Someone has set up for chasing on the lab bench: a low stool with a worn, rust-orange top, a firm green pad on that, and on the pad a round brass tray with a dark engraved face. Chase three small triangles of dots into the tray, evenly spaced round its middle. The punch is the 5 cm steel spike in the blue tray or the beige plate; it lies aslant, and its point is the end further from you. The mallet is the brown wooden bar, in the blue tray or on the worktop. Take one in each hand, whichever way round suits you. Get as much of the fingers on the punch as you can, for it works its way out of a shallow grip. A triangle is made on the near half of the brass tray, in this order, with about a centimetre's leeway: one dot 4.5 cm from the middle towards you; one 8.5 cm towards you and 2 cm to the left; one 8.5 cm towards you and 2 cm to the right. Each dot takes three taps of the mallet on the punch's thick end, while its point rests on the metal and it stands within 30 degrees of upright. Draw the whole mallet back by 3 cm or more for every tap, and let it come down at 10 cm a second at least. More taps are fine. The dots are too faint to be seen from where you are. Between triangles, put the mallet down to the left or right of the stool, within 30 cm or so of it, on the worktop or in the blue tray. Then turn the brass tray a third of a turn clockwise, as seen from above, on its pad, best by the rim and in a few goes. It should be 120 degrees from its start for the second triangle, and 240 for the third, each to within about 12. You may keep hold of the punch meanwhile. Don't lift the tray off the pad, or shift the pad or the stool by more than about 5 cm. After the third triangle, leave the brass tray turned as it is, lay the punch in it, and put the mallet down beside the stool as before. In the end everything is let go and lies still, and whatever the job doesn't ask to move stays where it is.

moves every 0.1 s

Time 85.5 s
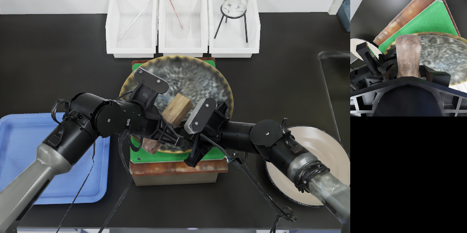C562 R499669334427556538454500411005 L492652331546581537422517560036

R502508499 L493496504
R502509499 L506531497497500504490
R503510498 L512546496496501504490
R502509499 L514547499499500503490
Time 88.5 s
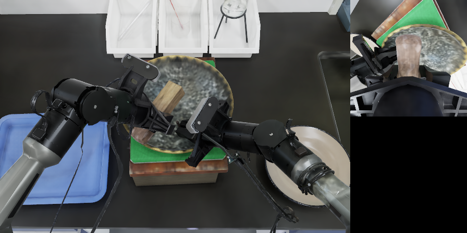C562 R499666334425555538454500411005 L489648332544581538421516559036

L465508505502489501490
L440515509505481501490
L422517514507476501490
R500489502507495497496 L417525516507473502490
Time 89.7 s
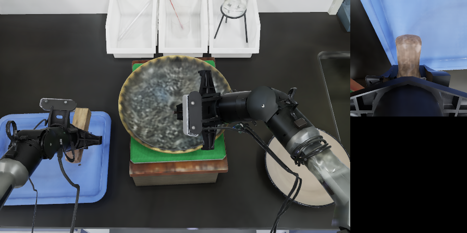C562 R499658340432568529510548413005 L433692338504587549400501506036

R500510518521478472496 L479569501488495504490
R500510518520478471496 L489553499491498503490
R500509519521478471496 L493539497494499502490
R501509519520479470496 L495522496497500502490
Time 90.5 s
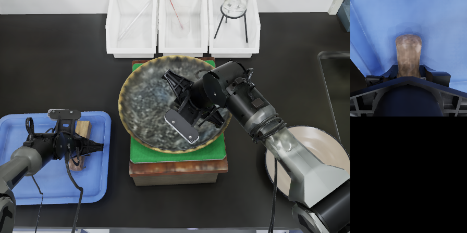C562 R500666346468590530576543452005 L430708339500591541400499503036

R502516509508492488496 L497505494
R501509509507496494496 L497504495
R501504509506498497496 L498503496
R500502509506498497496 L499502498
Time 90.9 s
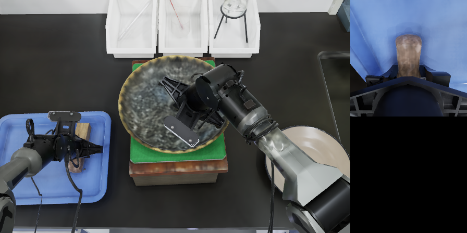C562 R500669346471591529580540456005 L430709338500592540400498503036

R500502509506498498496 L499501498
R500502509506498498516 L500501498499500500531
R500501509506498498516 L500501498499500500531
R500501507505499498511 L500501498499500500525
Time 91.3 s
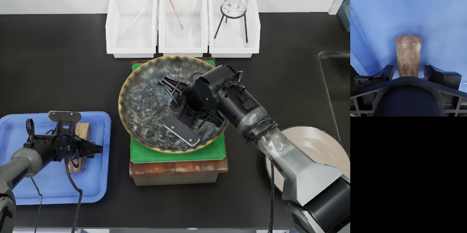C562 R500669347472591531581540457019 L430709338500591540400498503059

R500501504504499499500 L500501498499500500506
R500501502
hold
R500498501
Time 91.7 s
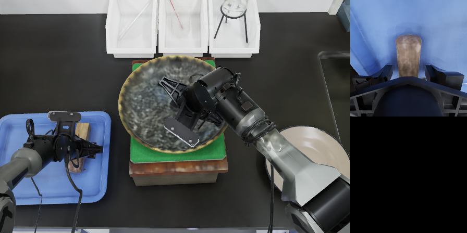C562 R500670348473590534582540459020 L430709338500592540400498503064

R500497500
R500498500
hold
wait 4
R501483499504501503500 L500488499
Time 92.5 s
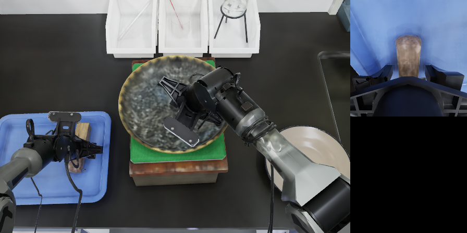C562 R500670348472590534582540459020 L430709338500592540400498503064

R502468499508501506500 L500475498
R518458492510503507500 L500460490499500500500
R533455485511505508500 L500449485
R550463480510508507500 L500448472
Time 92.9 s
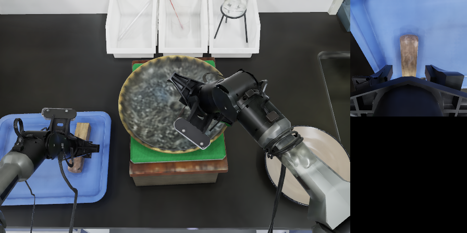C562 R507657344467584544578550462020 L430698333500592538400498503064

R559470478509510506500 L500452462
R555479481508510505500 L499462461
R547484484508509505500 L499472464
R527492494506506503500 L500486478
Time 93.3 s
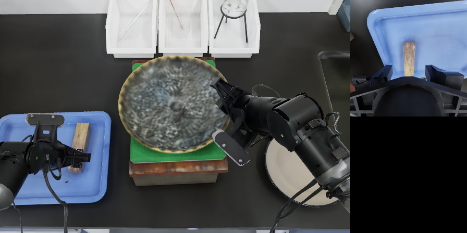C562 R525648336467577555571558460020 L430684322500592540400499503064

R511499502503503502500 L500495490
R501504507 L500501497
R499506508
R498506508
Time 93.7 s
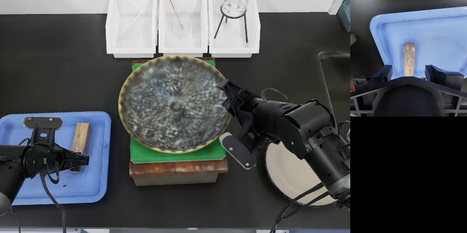C562 R527647335467576556570560460020 L430683320500592539400499503065

R498505508
R498505507
R498506505
R498505504
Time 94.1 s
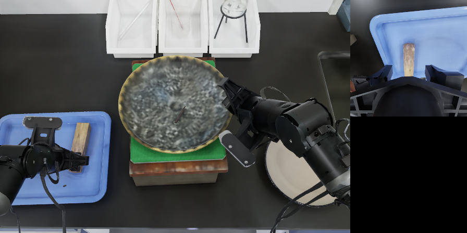C562 R527648337467576557569560460020 L430683320500592539400498503065

R499502502
hold
hold
hold
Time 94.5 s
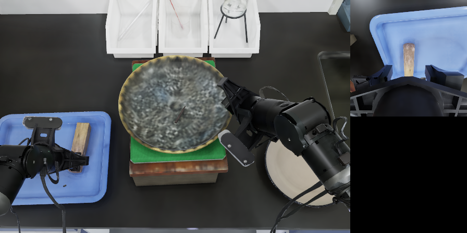C562 R527648337468576557569560459020 L430683320500592539400498503065

hold
hold
hold
hold
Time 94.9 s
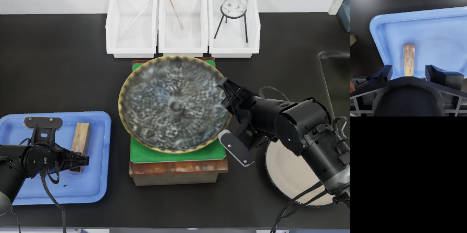C562 R526648337468576557569560459020 L430683320500592539400498503065

hold
hold
hold
hold
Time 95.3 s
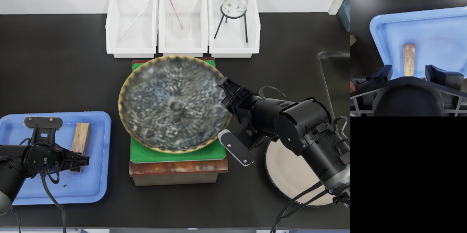C562 R526648337467576557569560460020 L430684320500592539400498503065

hold
hold
hold
hold
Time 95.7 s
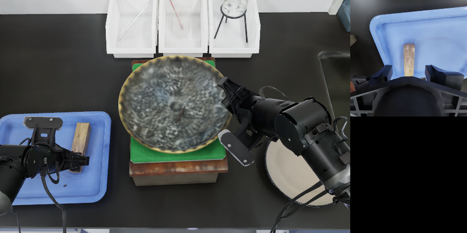C562 R526648337467576557569560460020 L430684320500592539400498503065

done
